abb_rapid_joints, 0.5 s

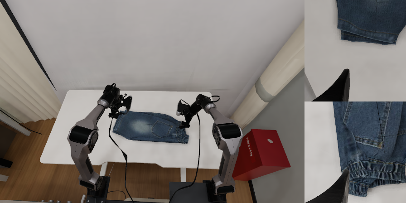R joints 8 116 -83 28 63 -83, 377 -157 156, -6 41 -91, 97 -17 -15, 99. L joints -14 107 -91 10 71 77, 403 248 230, 15 13 -98, -99 8 -14, 99. Camera -106 -8 1071, 56 4 -83, 4 -100 -2
T_ROB_R: MoveAbsJ [8.4,115.9,-83.0,28.0,63.5,-82.8], vmax, fine, tool0;
T_ROB_R: g_MoveTo 99.3;
T_ROB_L: MoveAbsJ [-14.2,107.4,-91.1,10.4,71.1,77.0], vmax, fine, tool0;
T_ROB_L: g_MoveTo 99.0;

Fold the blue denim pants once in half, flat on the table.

T_ROB_R: MoveAbsJ [8.2,114.2,-81.0,28.4,63.5,-84.1], vmax, fine, tool0;
T_ROB_R: g_MoveTo 99.8;
T_ROB_L: MoveAbsJ [-13.9,106.1,-89.8,10.4,71.0,77.4], vmax, fine, tool0;
T_ROB_L: g_MoveTo 99.5;
